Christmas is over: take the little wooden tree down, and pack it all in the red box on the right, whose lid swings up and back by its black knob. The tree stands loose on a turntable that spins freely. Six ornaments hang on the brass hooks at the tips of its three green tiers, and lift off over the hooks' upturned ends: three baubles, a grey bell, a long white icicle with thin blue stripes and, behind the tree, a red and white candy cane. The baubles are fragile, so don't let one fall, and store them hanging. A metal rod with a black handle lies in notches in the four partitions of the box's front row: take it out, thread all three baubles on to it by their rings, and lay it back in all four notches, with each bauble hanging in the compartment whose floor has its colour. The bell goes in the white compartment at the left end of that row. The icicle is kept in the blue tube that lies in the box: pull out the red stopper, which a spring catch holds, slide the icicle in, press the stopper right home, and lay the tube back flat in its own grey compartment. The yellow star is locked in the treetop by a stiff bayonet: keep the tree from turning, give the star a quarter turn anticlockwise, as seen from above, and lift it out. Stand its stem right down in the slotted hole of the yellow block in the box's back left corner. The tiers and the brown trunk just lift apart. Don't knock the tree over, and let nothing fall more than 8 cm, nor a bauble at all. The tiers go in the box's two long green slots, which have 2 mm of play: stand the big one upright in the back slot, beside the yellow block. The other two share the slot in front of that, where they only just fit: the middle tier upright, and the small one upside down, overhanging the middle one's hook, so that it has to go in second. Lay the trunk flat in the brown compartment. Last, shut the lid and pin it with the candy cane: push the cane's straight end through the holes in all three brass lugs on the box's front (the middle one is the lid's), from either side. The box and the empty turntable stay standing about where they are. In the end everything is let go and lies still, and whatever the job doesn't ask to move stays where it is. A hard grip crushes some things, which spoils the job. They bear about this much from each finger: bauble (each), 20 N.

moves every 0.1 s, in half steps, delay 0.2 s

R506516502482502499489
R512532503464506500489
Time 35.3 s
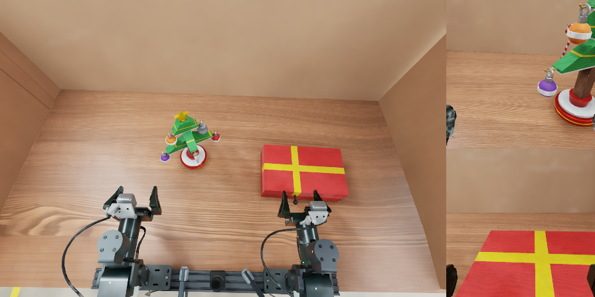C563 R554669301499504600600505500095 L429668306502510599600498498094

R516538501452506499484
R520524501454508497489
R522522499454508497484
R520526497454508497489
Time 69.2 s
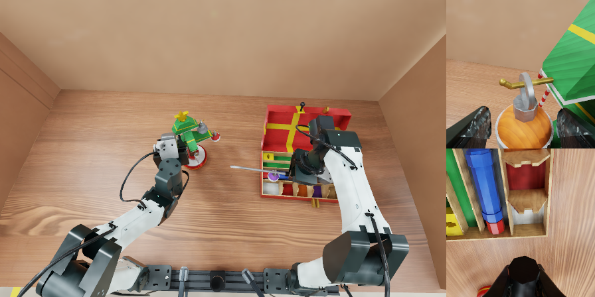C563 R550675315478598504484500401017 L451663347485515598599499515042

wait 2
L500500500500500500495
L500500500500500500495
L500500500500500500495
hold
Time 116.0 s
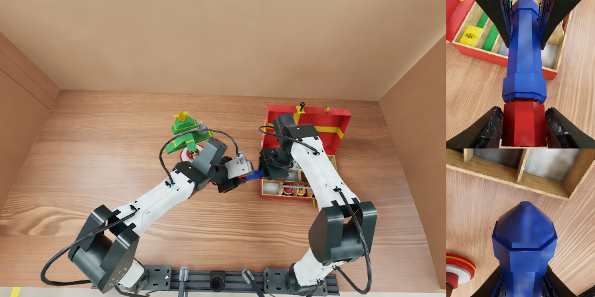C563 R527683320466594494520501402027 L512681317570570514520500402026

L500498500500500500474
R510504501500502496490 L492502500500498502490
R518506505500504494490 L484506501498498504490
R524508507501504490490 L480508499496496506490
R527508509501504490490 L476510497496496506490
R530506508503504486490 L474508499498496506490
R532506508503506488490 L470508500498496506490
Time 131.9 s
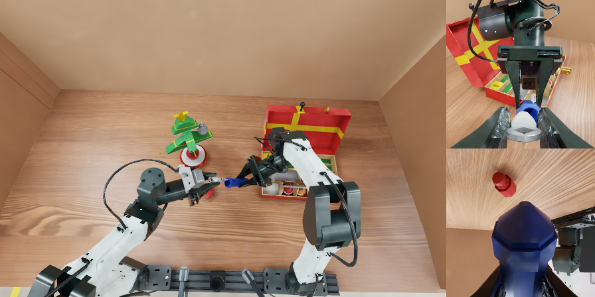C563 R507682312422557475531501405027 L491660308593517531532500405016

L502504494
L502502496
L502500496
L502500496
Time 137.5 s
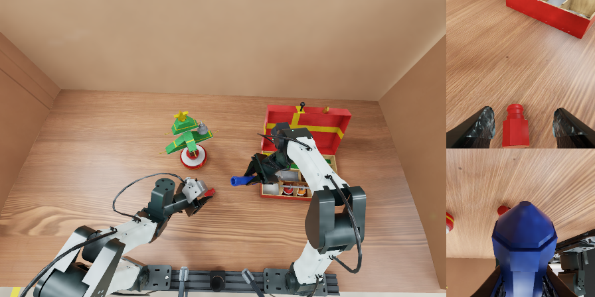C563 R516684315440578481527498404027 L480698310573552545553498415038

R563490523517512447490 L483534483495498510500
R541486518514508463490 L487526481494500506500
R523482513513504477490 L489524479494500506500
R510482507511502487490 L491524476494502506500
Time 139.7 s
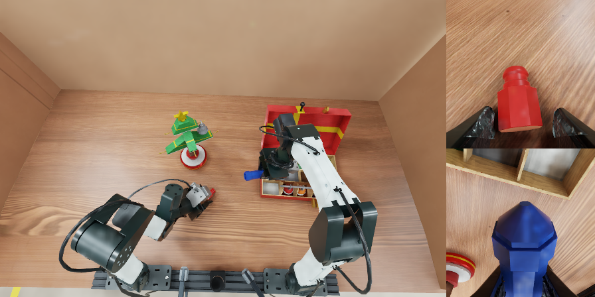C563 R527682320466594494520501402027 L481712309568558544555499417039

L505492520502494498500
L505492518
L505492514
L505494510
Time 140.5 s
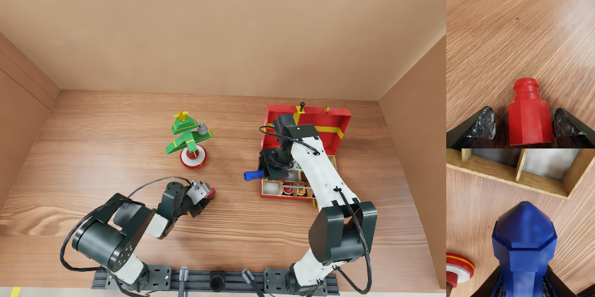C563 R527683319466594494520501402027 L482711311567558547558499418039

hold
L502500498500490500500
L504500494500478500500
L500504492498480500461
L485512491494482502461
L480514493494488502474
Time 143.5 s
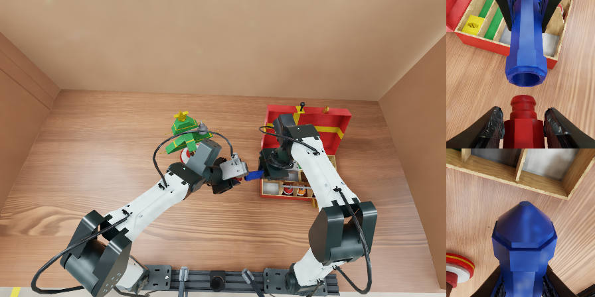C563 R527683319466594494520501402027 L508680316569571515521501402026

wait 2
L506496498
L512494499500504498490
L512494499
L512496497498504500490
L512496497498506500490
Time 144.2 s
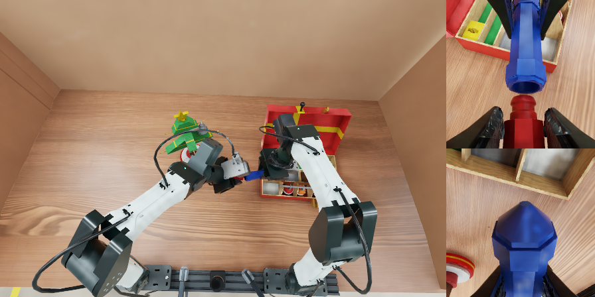C563 R527683319466594494520501402027 L509679316570570514519501402026

L512496497
L506498498
hold
hold
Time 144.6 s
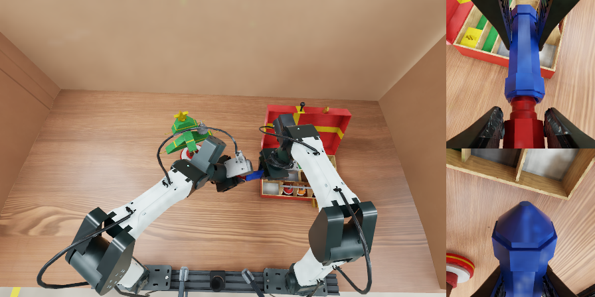C563 R527683319466594494520501402027 L512678316570570513518500402026

L498502498
hold
hold
hold
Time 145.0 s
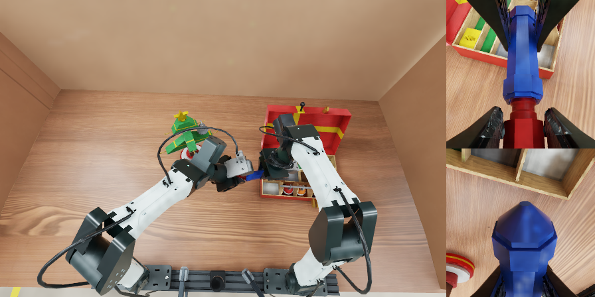C563 R527683319466594494520501402027 L511678316570570512517500402026

hold
L504502502500498506490
L510504503501498512490
R496498498498500502490 L516502505505498510490
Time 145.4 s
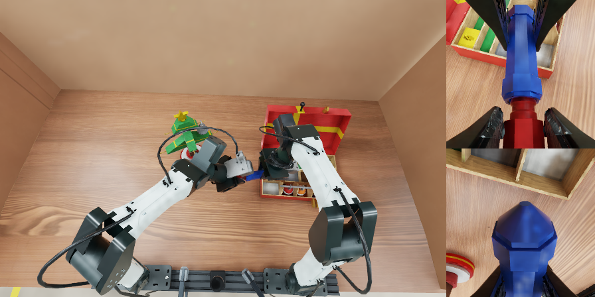C563 R527683319466594494520501402027 L511678316570571512517499401026

R490496497498498506490 L518498505506500504490
R486494497498498508490 L518496503506500500490
R482492495497498510490 L520494503504500496490
R476490493497498512490 L526492505504502494490
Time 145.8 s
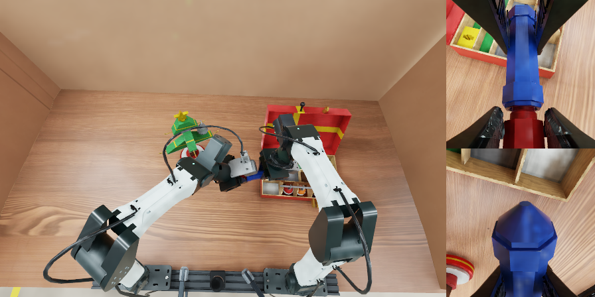C563 R527683319467594493520500402027 L513678316567573512517501401026

R470488494497496516490 L530488504506504492490
R468488494497498516490 L528486504506502492490
R464486494497498518490 L524484503506502492490
R470488496497498518490 L518488503504500494490
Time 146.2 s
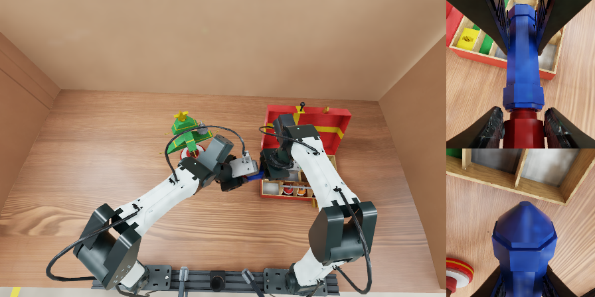C563 R528683319469595494520500402027 L514679317567573512516502401026

R474490497499498516490 L514490505502500496490
R480492499499500514490 L510494505502498498490
R484494501499500512490 L506494506
R490494501497502510490 L502496506500496500490
R494496500498502508490 L498500504
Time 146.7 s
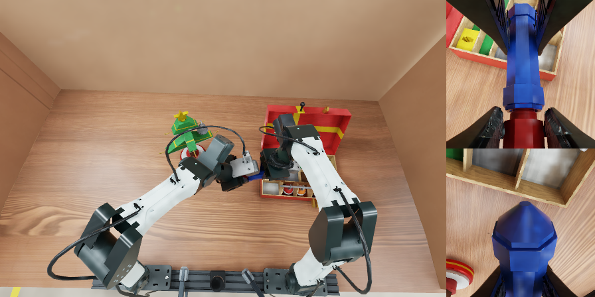C563 R529683320469595494520500402027 L515679317567573512516501401026

R494496502498502508490 L498498504500496502490
R494496500498502508490 L498500504
R494496500498502508490 L498500504
R494496500498502508490 L500500504
R494498500498502508490 L500500504
R494496500498502508490 L500500504
R494498500498502508490 L500500504
R494498500498502506490
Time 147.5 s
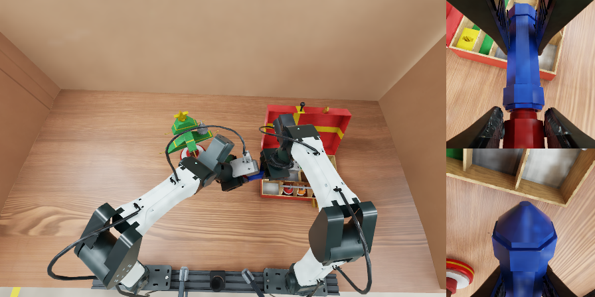C563 R529683320469595494520500402027 L515679317567573512517501401026

R494498500
R494498500
R494498500
R494498500 L498502502
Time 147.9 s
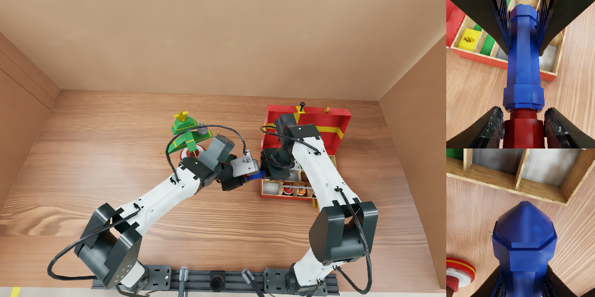C563 R529683320467594494519500402027 L515679317567573513518501402026

R494498500 L498502502
R494498500 L498504502
R484496497498496506490 L506496500504502492490
R474492493499496510490 L514490499505504482490
R468490492497494512490 L520488495505506480490
R457488486495492516490 L523484489503510484490
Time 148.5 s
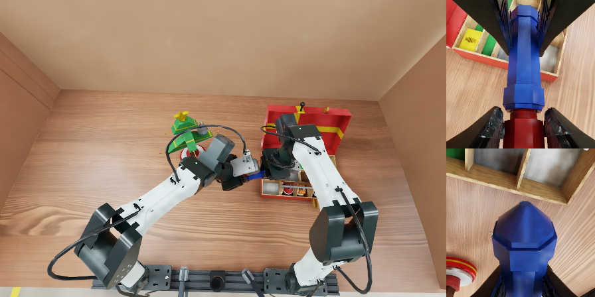C563 R529683320467594495518501402027 L515679318568572515518503402026

R449484483495492520490 L525480489503510486490
R443482481495490522490 L529476488503512484490
R443482481495490522490 L529476488503512484490
R443482483495490522490 L529476488503512486490
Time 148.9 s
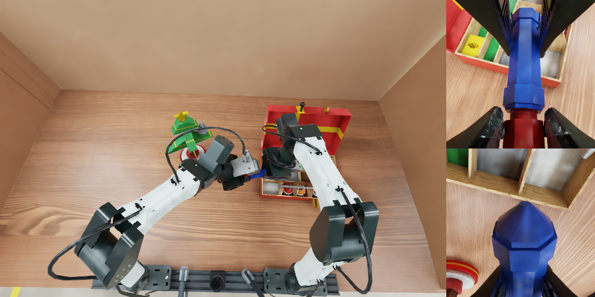C563 R530683321468595495518501402027 L516679318569570515518503402026

R453486485495492518490 L522482491501510488490
R459488488495494516490 L518484491501508490490
R463490490497494514490 L514488491501506490490
R470492492497494512490 L510490493500506492490
R471492492497494512490 L510492493500506492490
R476494493497496510490 L506494494498504494490
R482496495498496506490 L502498492498504496490
R486498495498496504490 L498500492
R486498495498496506490 L500500492
R486498495498496506490 L500500492
R486498495498496506490 L500500492
R486498495498496506490 L500500492
R486498495498496506490 L500500492
R486498495498496506490 L500500492
R486498495498496504490 L499500490
R486498495498496504490 L500500492
R486498497498496504490 L500500494
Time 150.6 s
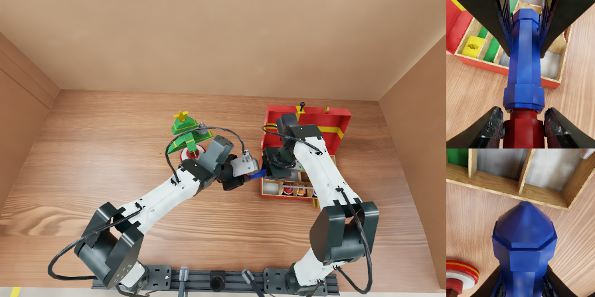C563 R530683321468595495518501402027 L516679318571569515518502402026

R488498499 L500500494
R488498499 L500500496
R488498499
R490496501
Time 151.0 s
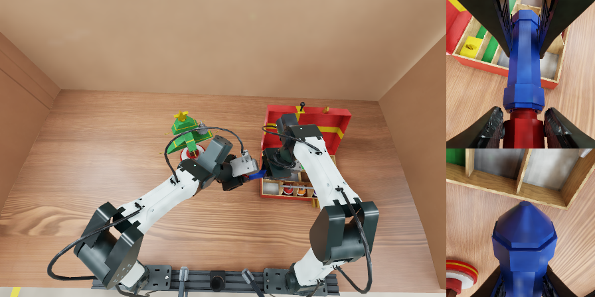C563 R530683320468594494518500402027 L516679318571569514518501402026

R490496501
R490496501
R492496500
R492496500
R490496501 L502498498
R492496500 L502498498
R492496500 L502498498
R492496500 L502498498
R492496500 L492498496498500500490
R492496500 L480496495
R492496500 L466494494
R498496502 L453494491
R506498506 L441514489498496498490
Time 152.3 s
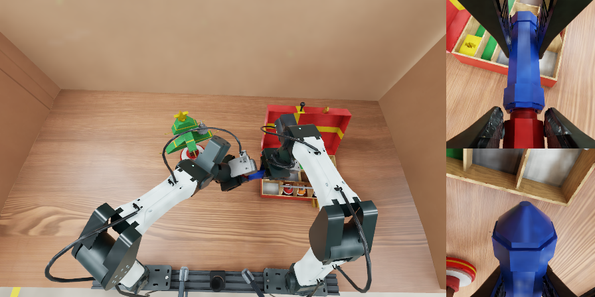C563 R528683320466594493520500402027 L514679317572568513517500402026

R516500507502504494490 L431534488500488496490
R527504511503506490490 L431566490498480496490
R535506514503508486490 L433594490494474500490
R539508514503508484490 L431620490486468507490
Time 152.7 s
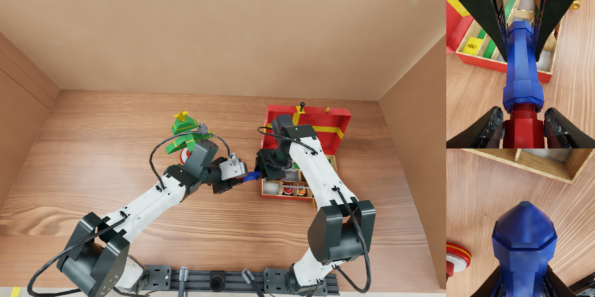C563 R523682318459591491523500403027 L509677315579559516516505401026

R537506514505506484490 L423640488481462511490
R535500512505506486490 L425632488473464519490
R533498510505506488490 L427624492467468528490
R525494511506506492490 L425636492467466526490
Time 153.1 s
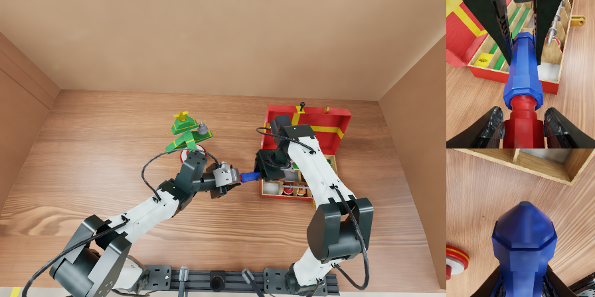C563 R524684318463592490523499403027 L507680314586545524522511403026

R506502496502500492490 L456576508492472506490
R500504492500498494490 L467552512500474500490
R498506492 L468548508494480504490
R495506490 L472544510492482504490
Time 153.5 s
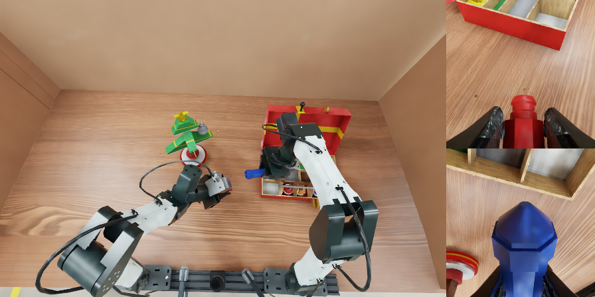C563 R528682321464593494519501402027 L499698311578555528533502406026

R493506490 L479536515496484504490
R494506492 L481536513496486504490
R496508492 L481536511494486504490
R500508494 L483526511496488504490
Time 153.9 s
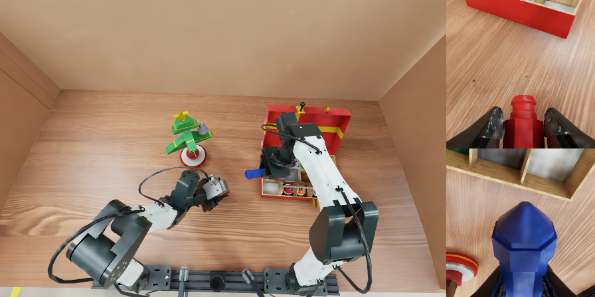C563 R528682320465594495519502402027 L497703311577556530536500407026

R500506496 L485524511496490504490
L487524513498490506490
L487528511498492506490
L489528511496492506490
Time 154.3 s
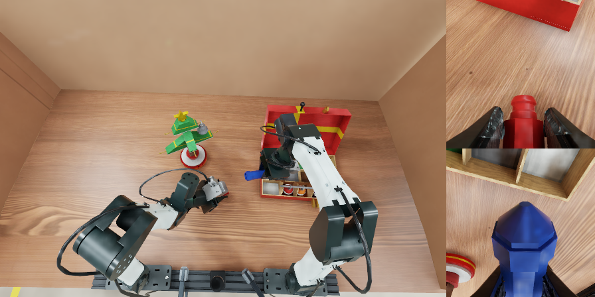C563 R528683320465594493520500402027 L497705310577555531537500407026

L488522509496492506490
L489516511498492504490
L491510513500492504490
L489512511498492504490
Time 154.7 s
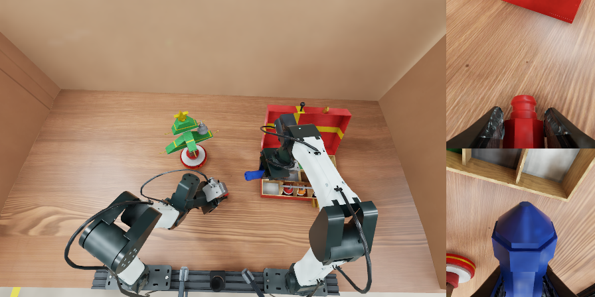C563 R528683320465594494520500402027 L496707310577556531537499407026

L489512511498492504490
L488512509498492504490
L490510509498492504490
L492506508500494504490
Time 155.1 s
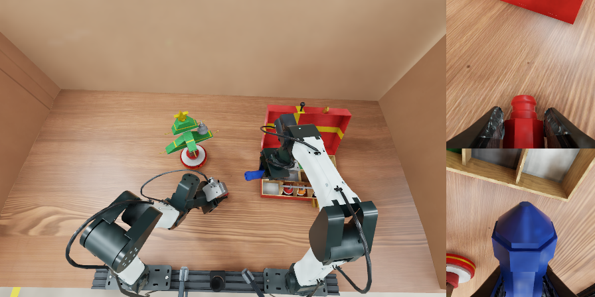C563 R528683320465594494520500402027 L496708311576557531538499408026

L494502506
L496502504
hold
hold
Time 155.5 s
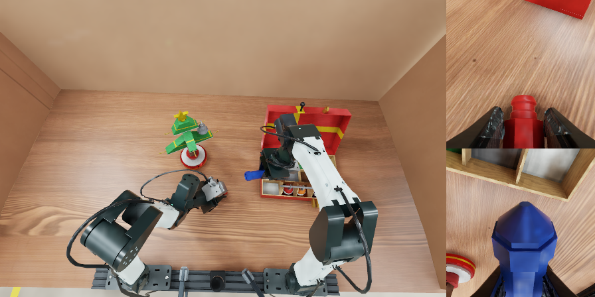C563 R528683320465594494520500402027 L495709312575558533541500409026

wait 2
L502500500500502500515
L502500500500502500515
L502498500500502500512
hold
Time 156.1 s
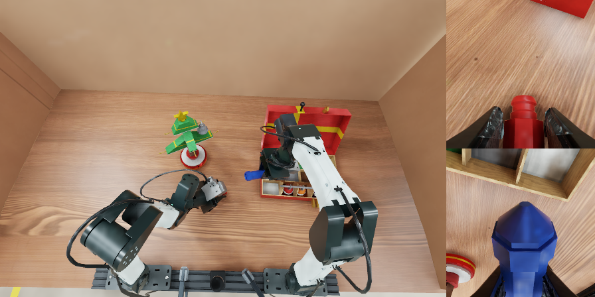C563 R528683320465594494520500402027 L495709312574558533541500409039

L502496502
L504496502
L498498502
L494502500
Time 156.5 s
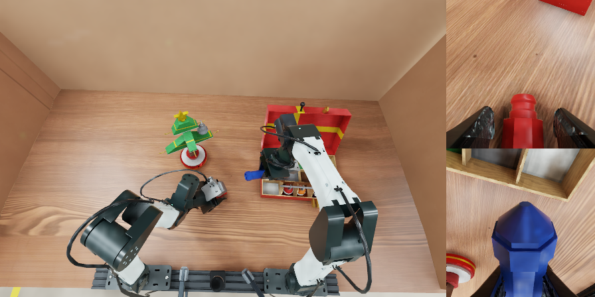C563 R528683320465594494520500402027 L495709312574558533541500409039

L492504500502500498500
L492510496
L487514491
L487516487
L489512487
